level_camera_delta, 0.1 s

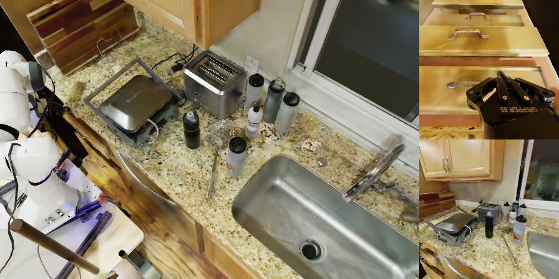R -794 1344 1055, 48 70 53, -74 -1 68, 1. Camera 1436, -1 84 54, 100 1 0

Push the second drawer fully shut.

R470513470499499500501
